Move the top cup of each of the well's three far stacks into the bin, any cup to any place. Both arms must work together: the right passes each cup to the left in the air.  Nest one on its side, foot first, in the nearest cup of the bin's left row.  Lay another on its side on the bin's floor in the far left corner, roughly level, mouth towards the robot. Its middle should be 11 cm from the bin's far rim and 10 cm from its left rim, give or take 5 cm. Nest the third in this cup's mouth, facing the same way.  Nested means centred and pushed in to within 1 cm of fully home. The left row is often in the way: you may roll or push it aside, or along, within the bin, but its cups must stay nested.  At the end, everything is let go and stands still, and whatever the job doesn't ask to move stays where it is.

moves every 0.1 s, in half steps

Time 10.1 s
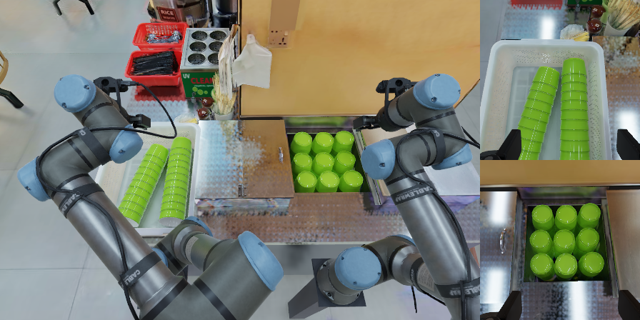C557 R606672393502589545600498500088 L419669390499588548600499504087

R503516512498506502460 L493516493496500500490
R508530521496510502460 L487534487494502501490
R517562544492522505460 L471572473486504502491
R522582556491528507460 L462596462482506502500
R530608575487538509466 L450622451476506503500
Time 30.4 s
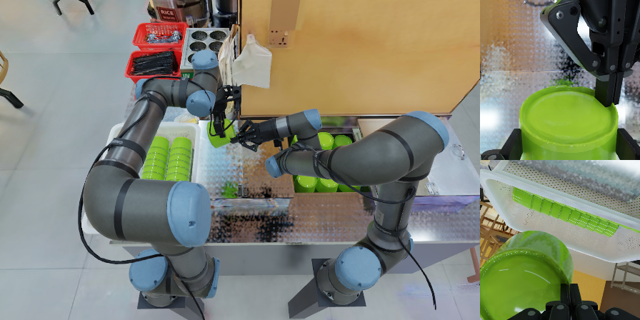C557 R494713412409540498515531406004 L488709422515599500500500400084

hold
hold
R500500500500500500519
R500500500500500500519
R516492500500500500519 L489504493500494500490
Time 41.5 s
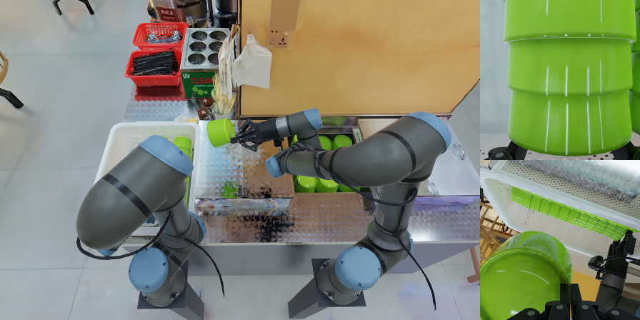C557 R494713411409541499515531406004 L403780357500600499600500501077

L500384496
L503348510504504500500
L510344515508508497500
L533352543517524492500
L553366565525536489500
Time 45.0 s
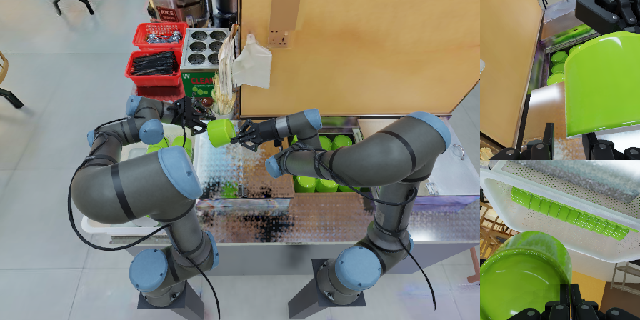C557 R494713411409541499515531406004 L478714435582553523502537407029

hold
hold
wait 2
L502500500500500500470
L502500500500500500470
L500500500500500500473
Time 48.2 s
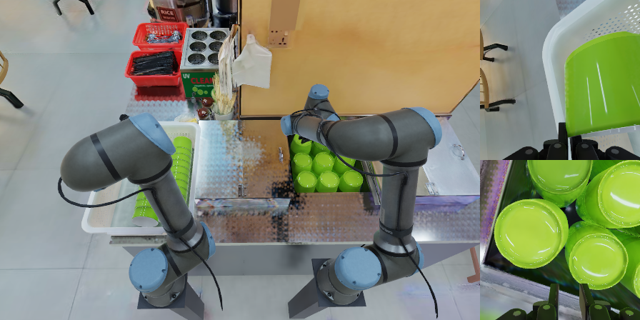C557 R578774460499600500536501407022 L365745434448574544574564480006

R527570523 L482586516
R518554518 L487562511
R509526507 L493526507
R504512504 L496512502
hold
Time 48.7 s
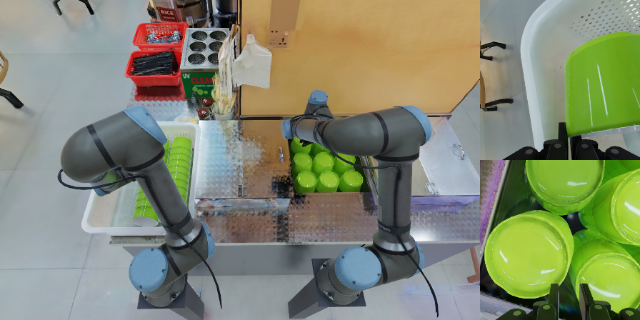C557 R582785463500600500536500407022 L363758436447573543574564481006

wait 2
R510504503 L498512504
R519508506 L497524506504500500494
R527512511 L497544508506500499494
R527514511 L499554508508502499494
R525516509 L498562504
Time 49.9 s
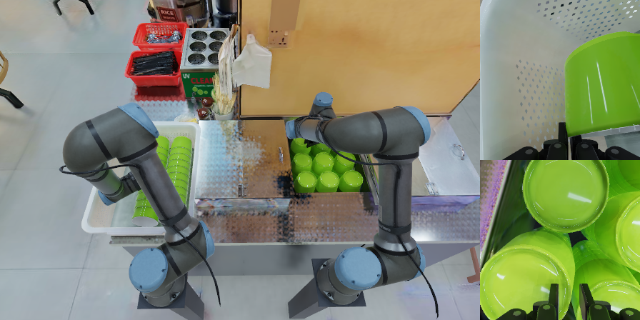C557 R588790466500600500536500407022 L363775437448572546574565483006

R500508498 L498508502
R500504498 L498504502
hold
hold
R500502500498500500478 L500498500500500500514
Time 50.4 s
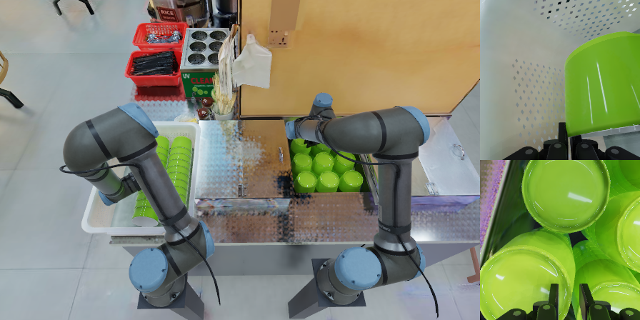C557 R588791466500600500536500407022 L362776437448572546574565483006

R502502500498500500478 L500498500500500500512
R500502500500500500478 L507488493500500500512
R500502498500500500494 L515478486
R500484498 L526462477
R500468498 L533454472
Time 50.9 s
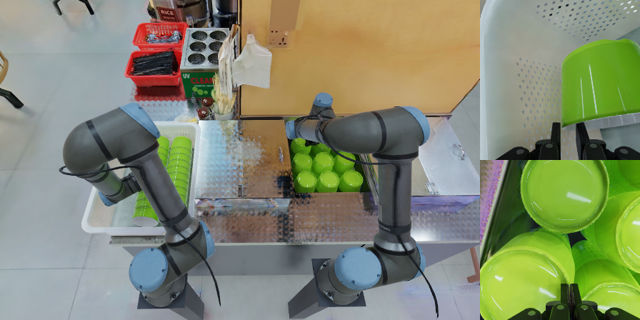C557 R589790466500600499536499407003 L365772435448572546574565483017

R498444500 L536426464
R498432502 L534406460
R498412502 L528390459
R498400502 L524390461
R498412504 L515414470
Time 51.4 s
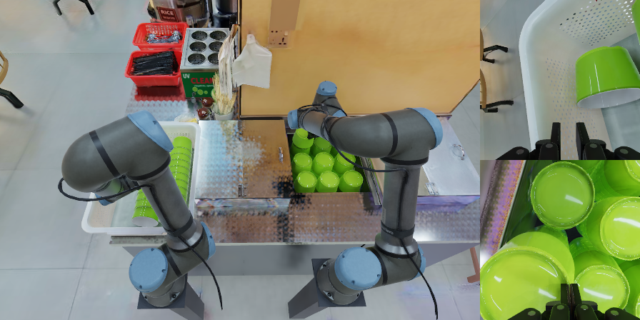C557 R589774466500600499536499407003 L372751426448572546574565483017

R498432502 L510440481
R498466502 L503476492
R498482500 L504490496
R498496502
R498496502
R498496500
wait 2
R498496500
R498496500
hold
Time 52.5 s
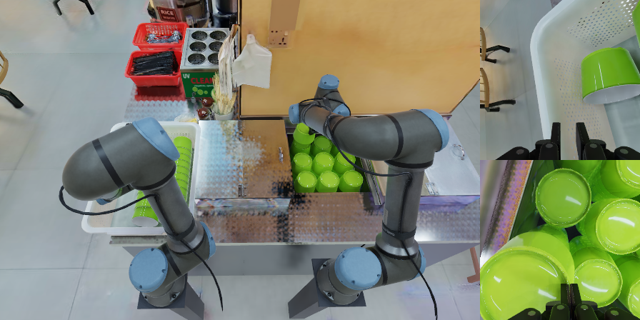C557 R588767466500600499536499407003 L373746424448572546574565483017

hold
hold
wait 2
R500484498 L505502489498498498540
R502468496 L510504477495496494540
R497426488 L519508452491492487540
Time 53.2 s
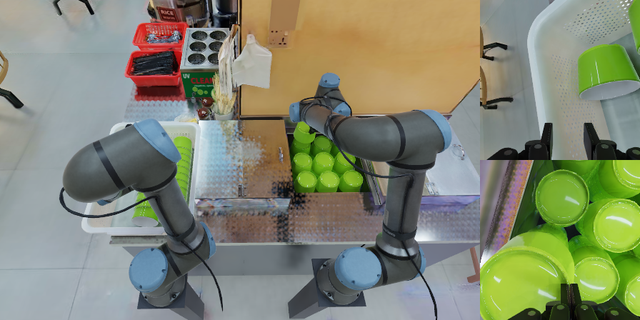C557 R588764465500600499536499407003 L374746421449574544576563482038

R494394485 L527510437488490483540
R468370469501500510497 L535512416483486478532
R445372458500500520497 L540514407481484474520
R407398442500500534497 L543516395479482470507
R388424434498500538497 L547518392479484470500
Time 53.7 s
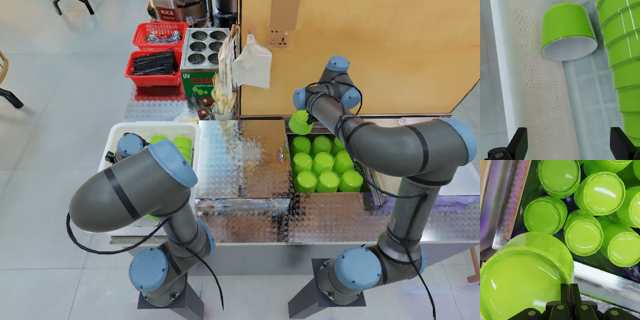C557 R577738456486599499536505407003 L383749401461588527588545484078

R369450428499500544497 L548518388477484470500
R365456428499500546497 L548516388479482470500
R363464427499500548497 L548516388479482470500
R365462426499500548497 L548516388479482470500
R365462426499500546497 L548518390477482470500
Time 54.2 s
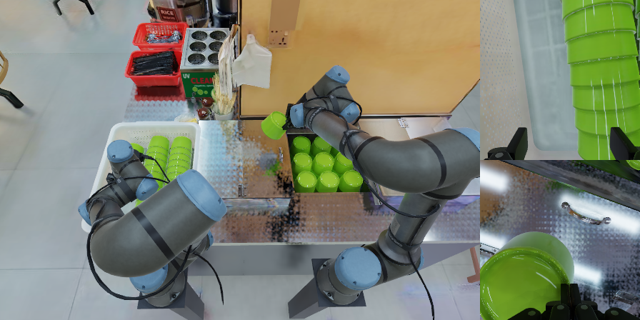C557 R546728440451587499532517407003 L394753376480598507598520491078

R365462428499500546497 L547518392477482470500
R363462428499500546497 L542530403481484474500
R365462428499500546497 L535538414483488478500
R365462426499500546497 L525550433488492483500
R365462426497500547497 L518554448493494489500
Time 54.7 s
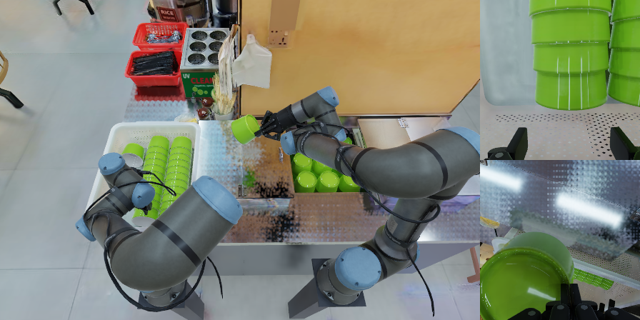C557 R518720425425566499524526407003 L402760357497600493600503499078

R374468431497500545497 L509550471497496494500
R384470436498500540497 L504540485
R417482455499500530497 L500520496
R442488468498500520497 L500510498
R476498486499500508497
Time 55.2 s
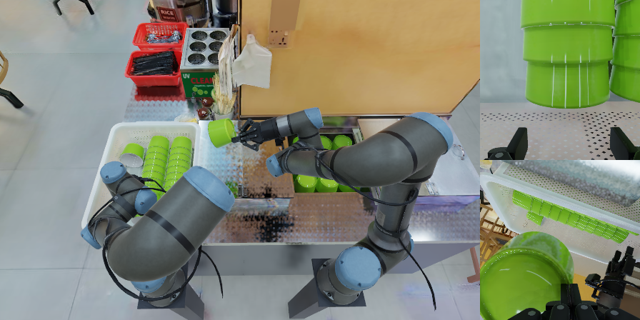C557 R494713412409541499516531406003 L403767353500600491600500501078

R489500493
R500504500
hold
hold
L500516500498500500500
L500530500
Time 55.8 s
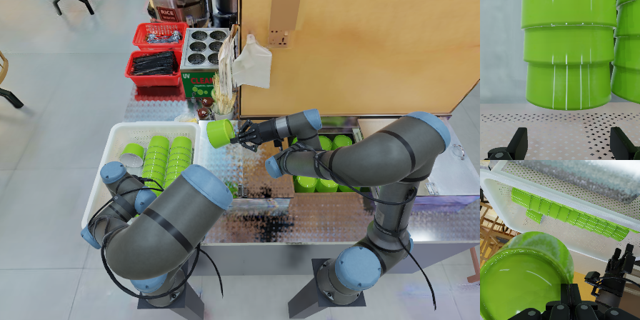C557 R494713411409541499515531406003 L403769353500600491600500501078

L502550498496500498500
L502554498496502498500
L502556498
L502550498
L502544500
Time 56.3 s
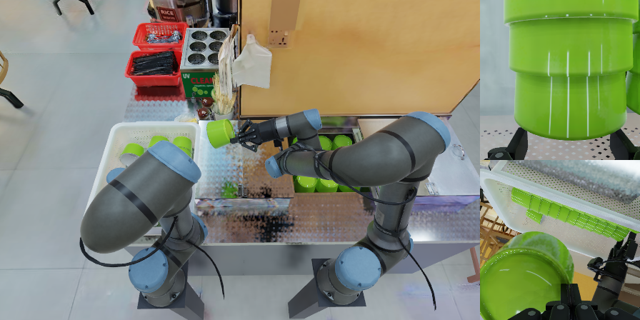C557 R494713411409541499516531406003 L403780353500599489600500500078

L502540500
L500524504504500502500
L501512508508500501500
L501502512510498501500
L501500512510498499500
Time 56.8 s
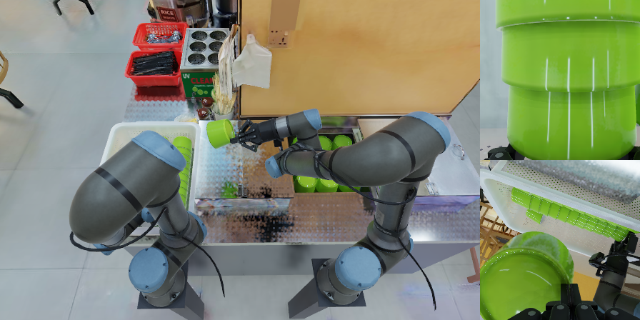C557 R494713411409541499516531406003 L403784355500600494600500501078

L501500512510498499500
L500500514508498499500
L499500512
L501502510502500500500
L501500506
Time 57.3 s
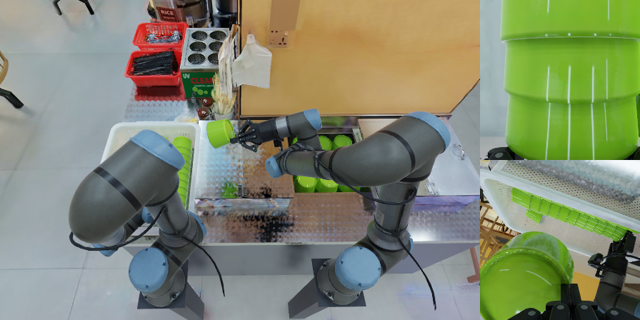C557 R494713411409541499516531406003 L403784357500600498600500502078

L500500502
L501498490498500500500
L500496484494500501500
L500472484492500501500
L499450490494500501500
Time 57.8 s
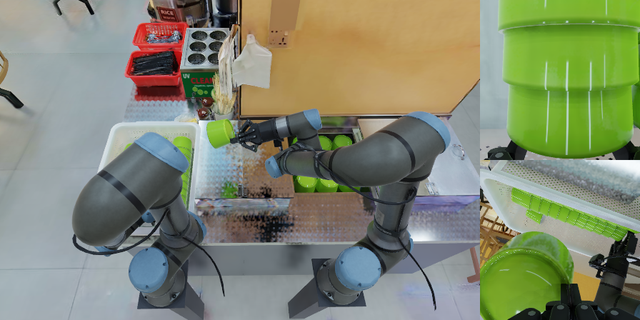C557 R494713411409541499516531406003 L403783355500600495600500501078

L497426494496500500500
L499422494
L500432496496500500500
L500450498
L500476498
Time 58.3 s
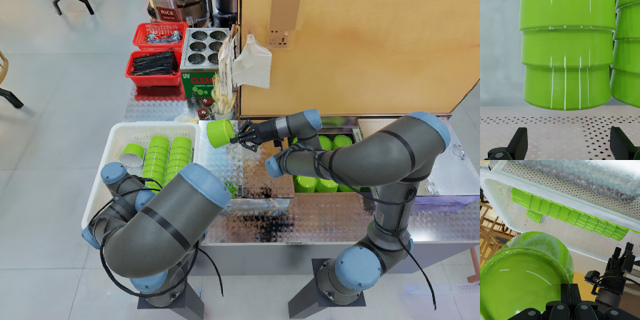C557 R494713411409541499516531406003 L403768354500600492600500501078

L498490500
hold
hold
hold
hold
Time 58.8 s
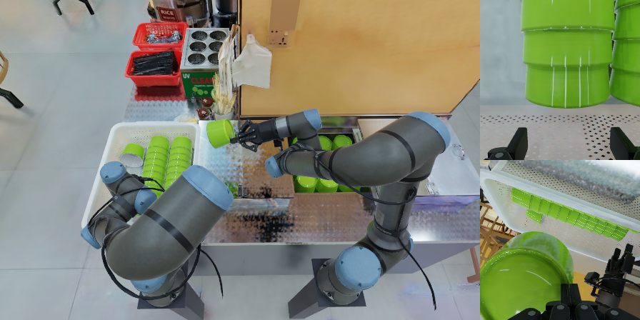C557 R494713411409541499516531406003 L403767354500600492600500501078

L500482502500500500460
L500464504500500500460
L506420515502504500460
L511390525506508497471
L537378558519526492486
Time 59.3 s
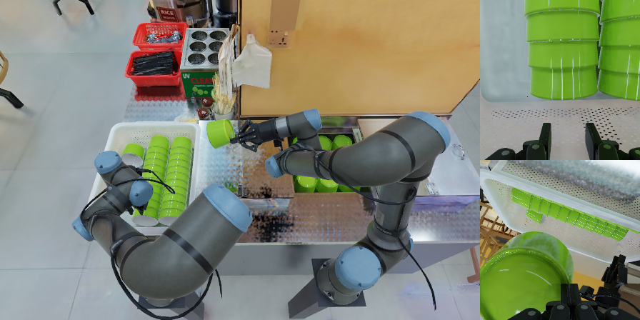C557 R494713411409541499516531406003 L404752357501600495600499498033

L561390582529542487494
L586414607540558481500
L595428614546564479500
L601442618550570476500
L601442618550570476500
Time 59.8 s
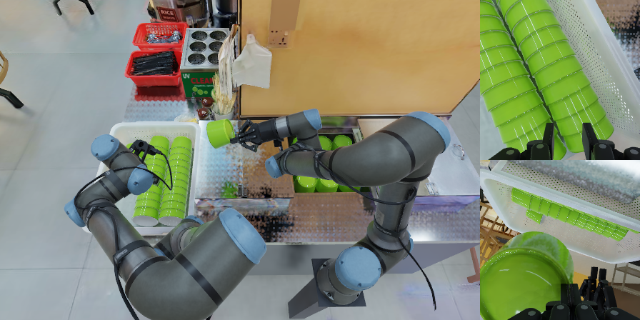C557 R494713412409541499516531406003 L424734382521595523587493451029

L601444618548570477500
L601444618548568477500
L601442618548570479500
L601442616548570477500
L601442616548570477500
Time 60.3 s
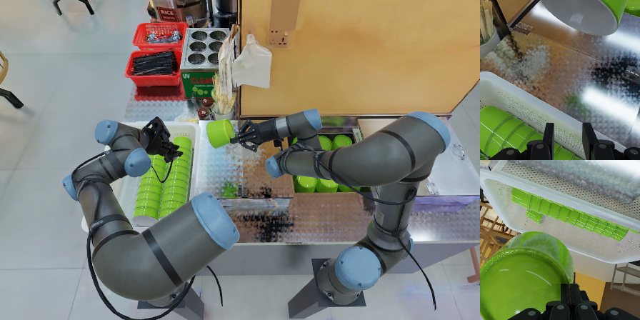C557 R494713412409541499516531406003 L447721409554576536547507412029

L603442613548568477500
L596446608546564479500
L592450601544562479500
L566464573532546484500
L546474549521530490500
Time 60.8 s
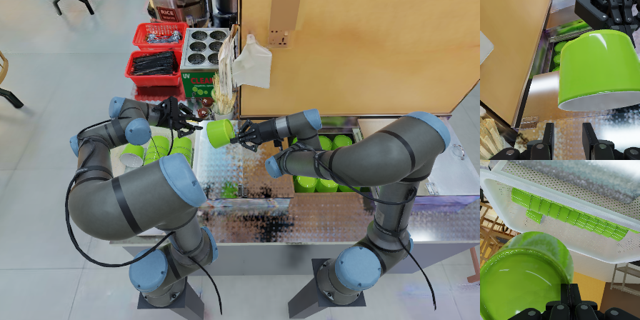C557 R494713412409541499516531406003 L466710430579555526508533406029

L520490520508512495500
L509496509504506498500
hold
hold
hold
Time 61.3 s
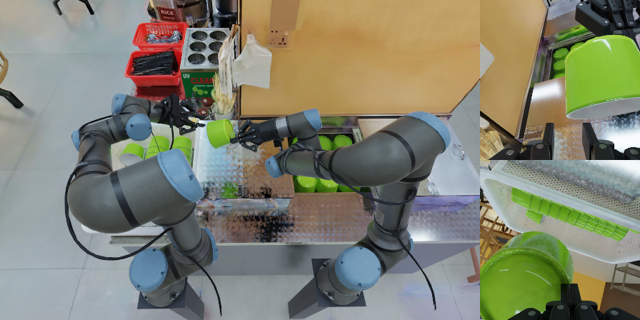C557 R494713412409541499516531406003 L468709432581554525505536407029

hold
L512506503
L523514504
L535522506500502498500
L537524506
L533522506
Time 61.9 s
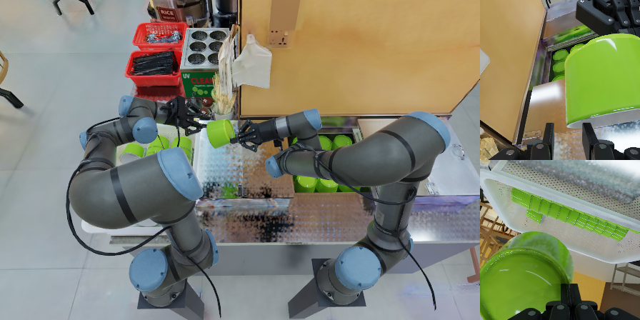C557 R494713412409541499516531406003 L473712434581553524504536407029

L529518505
L521514504
L516510502
L508506501
L504504500
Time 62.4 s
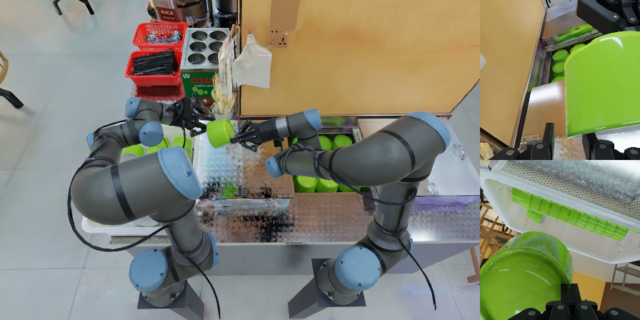C557 R494713412409541499516531406003 L477715434581553524504536407029

hold
hold
hold
L500500500500500498470
L500500500500500498470
L500500500500500500472
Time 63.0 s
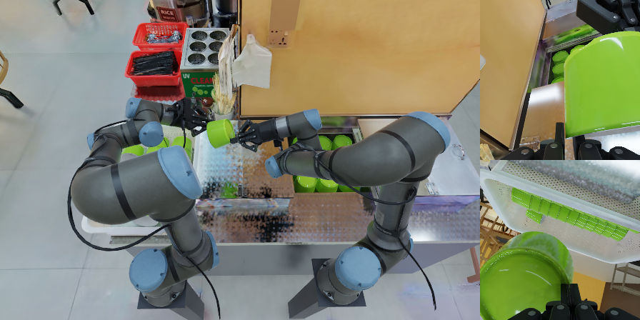C557 R494713411409541499516531406003 L477715434582552524504536407008

L500500500500500500489
L500500500500500500495
L500500500500500500495
R500500500500500500519 L500500498500500500495
R500502500500500500519
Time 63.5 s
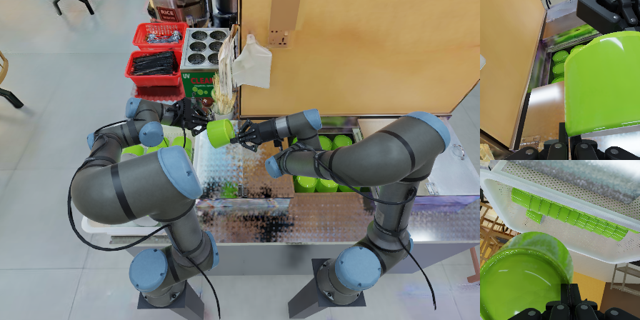C557 R494713412409541499516531406009 L477715434582552524504536407005

R512496501500500500519 L481504494498492504495
R522490502500500500507 L463506492499484506495
R557474502 L415512479498464516495
R579464501 L382518471496452523495
R597456501 L349522462495438529495
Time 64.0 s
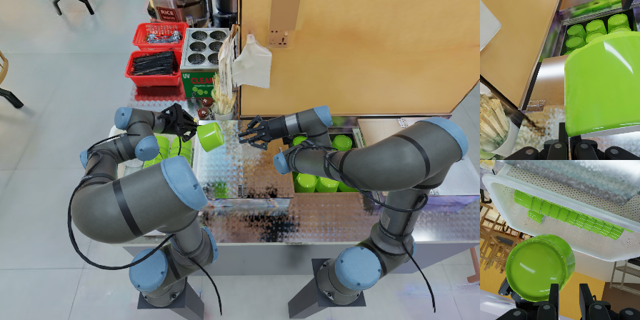C557 R504709412409541498516531406022 L462718430568561540522535409005

R595456502 L341524461495436529495
R573466502 L334524458495434531495
R550478501 L334524458493434531495
R520492500 L334524458493434531495
R510494499 L334526458495432531495
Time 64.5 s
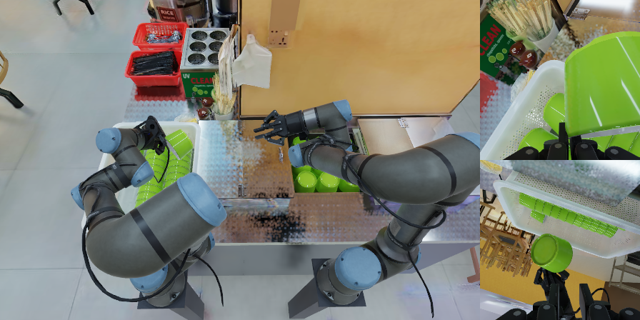C557 R516703412409541499516531406022 L428723422529574560553540425005

L334526456495432531495
L334524454495432531495
L334522454495434531495
L336526454495434531495
L342538457495436529495
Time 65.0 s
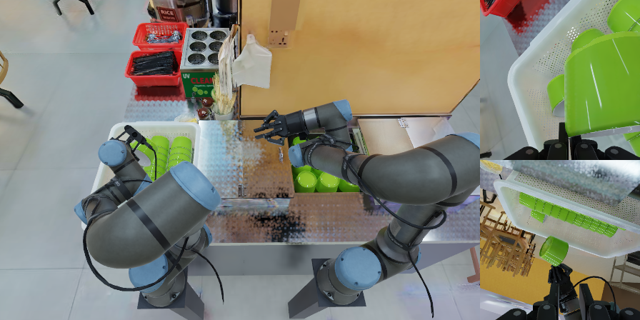C557 R516703412409541499516531406022 L387730411472577558574555462005

L349548460495440527495
L383574475494454521495
L412594488496468515495
L452610503499484508495
L471612509500492504495
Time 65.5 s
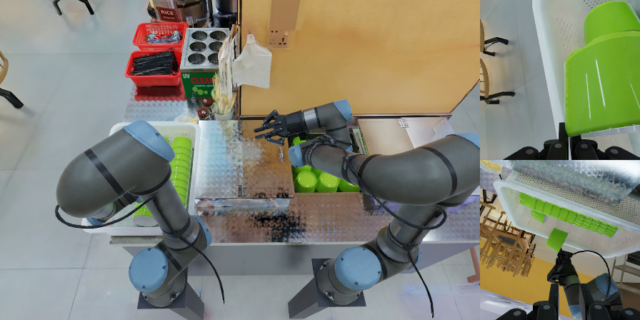C557 R516703412409541499516531406022 L365749407448573544574565482005

L487610513
L490606515
L492586523
L493570531
L496546533
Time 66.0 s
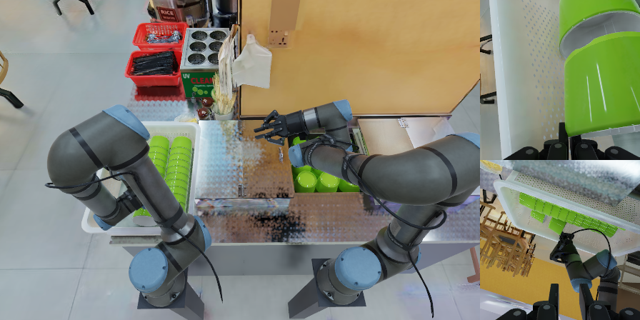C557 R516703412409541499516531406022 L363770412447573544574565482005

L497536528
L500516516
L499506508
hold
hold
L493500507
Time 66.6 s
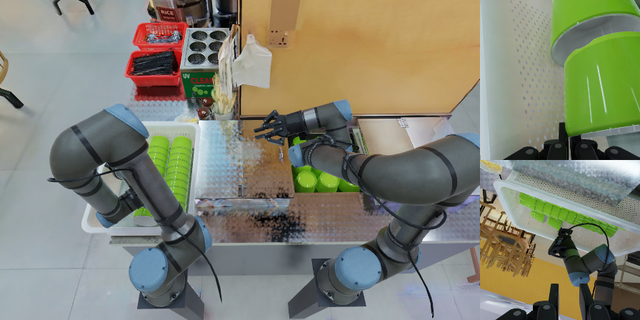C557 R516703412409541499516531406022 L363773415447573544574565482005

L489500513504500500495
L488504521
L490504523
L495504529
L499504528
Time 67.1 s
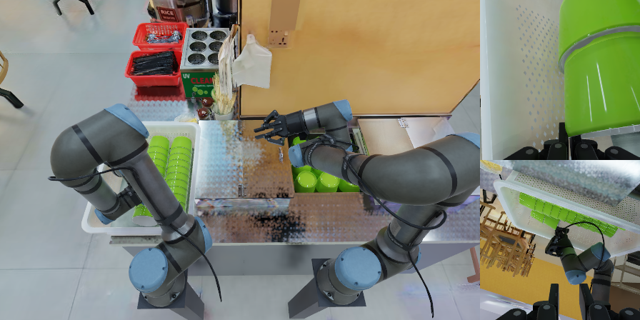C557 R516703412409541499516531406022 L361774420447572545574565483005

L499506530
L499506530
L499506530
L501504528
L498504522
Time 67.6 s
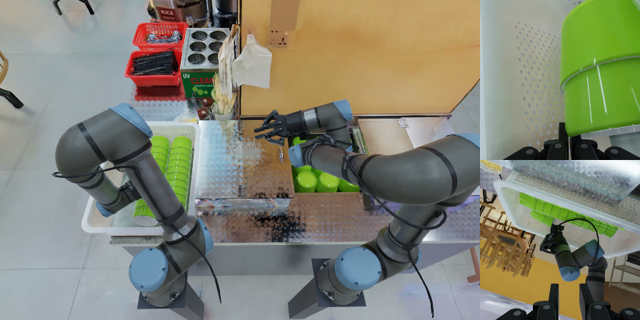C557 R516703412409541499516531406022 L361775426447572545574565483005

L500502518
L500502516
L500502514
L499502510
L498502504
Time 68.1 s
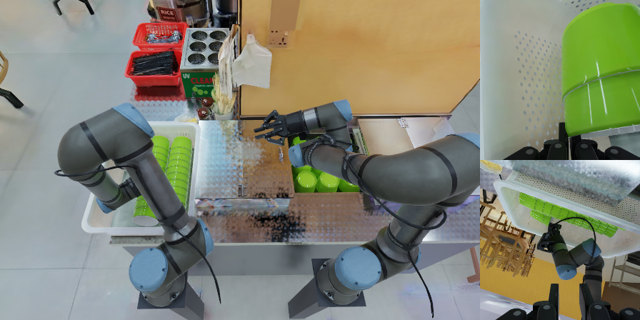C557 R516703412409541499516531406022 L361775429447572545574565483005

hold
hold
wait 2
L500500500500500500514
L500500500500500500513
L507490493500500500513
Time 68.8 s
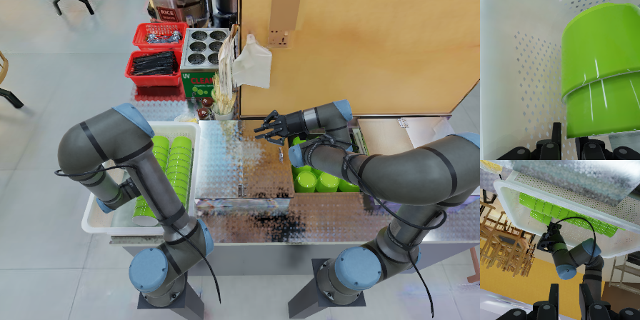C557 R516703412409541499516531406022 L361775429447572545574565483017

L515480486
L528462477
L533452472
L536426464
L534406460
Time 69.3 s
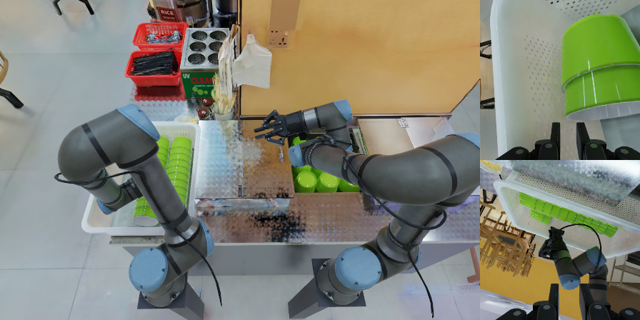C557 R516703412409541499516531406022 L367765423448572545574565483018

L528388459
L524388461
L515414470
L510442479
L503476490
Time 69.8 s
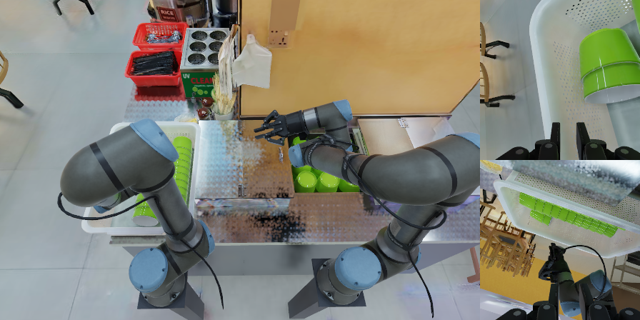C557 R516703412409541499516531406022 L371746417447572545574565483018

L502490496
hold
hold
hold
hold
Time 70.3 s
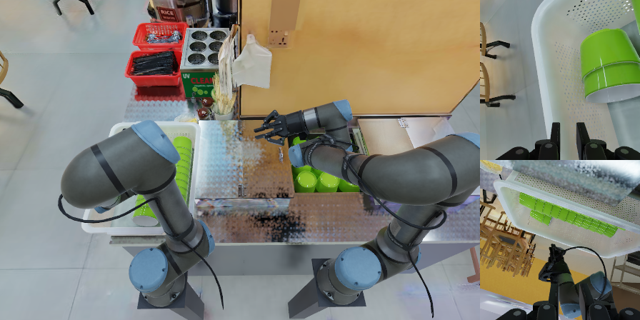C557 R516703412409541499516531406022 L371745416447572545574565483018

hold
hold
hold
hold
hold
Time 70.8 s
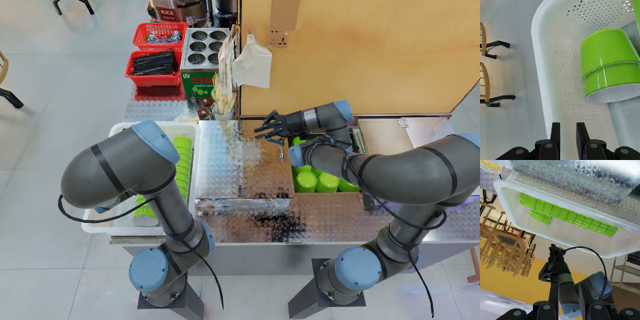C557 R516703412409541499516531406022 L371745416447572545574565483018

hold
hold
hold
hold
hold
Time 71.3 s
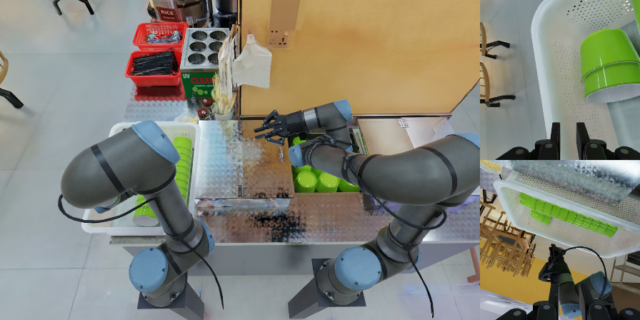C557 R516703412409541499516531406022 L371745416447572545574565483018

done
